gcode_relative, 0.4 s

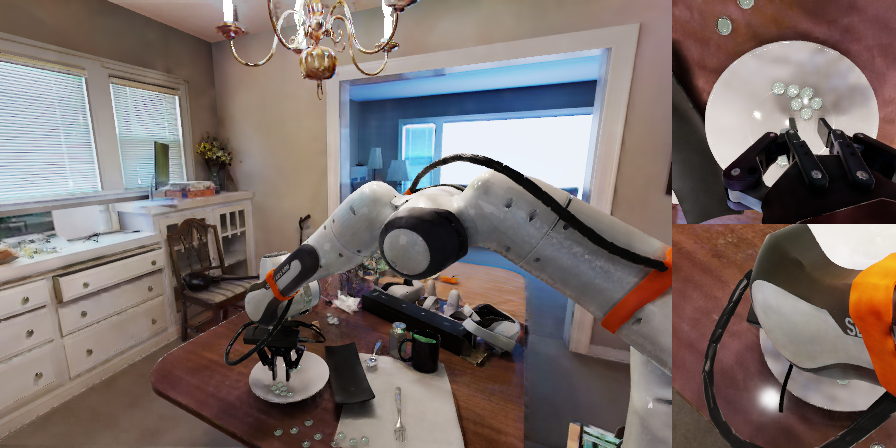R 730 -12 34, -2 0 -100, 86 50 -2, 34. Camera 123 515 621, 61 -77 -20, -78 -62 0

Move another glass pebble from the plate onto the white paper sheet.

G91 G1 X-6.4 Y5.0 Z-1.4 A0.0 B0.0 C0.0 S33.5
